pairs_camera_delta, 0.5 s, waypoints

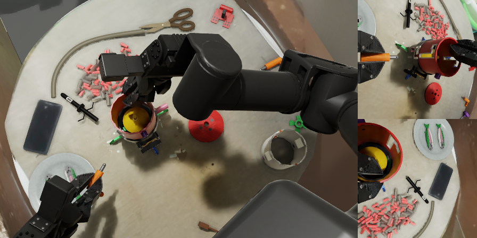R -118 -57 875, -47 29 83, -22 -95 21, 13. L -192 140 840, 31 -38 87, 87 47 -10, 16. Camera 1005, 0 -22 -98

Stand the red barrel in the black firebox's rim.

R: position x=+4 y=-7 z=-27 rotation rx=+0.2 ry=-1.2 rz=+0.3 grip=+1 | L: position x=+0 y=+0 z=+0 rotation rx=+0.0 ry=+0.1 rz=+0.0 grip=-16
